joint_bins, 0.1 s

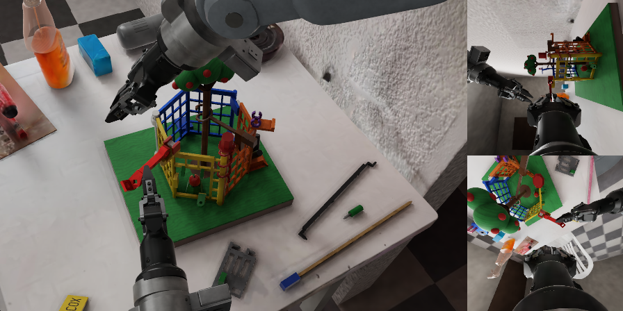R joints 50 78 -94 88 -60 30 0, 550 131 285, 27 51 -82, -86 50 3, 23. L joints 90 -70 -8 -117 82 20 1, 485 104 201, 98 -19 -1, -1 1 -100, 8. Camera 66 184 845, 51 -28 -81, -38 -92 8

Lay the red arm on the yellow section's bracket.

128 128 128 128 128 128 128 60 128 129 128 128 128 128 128 0
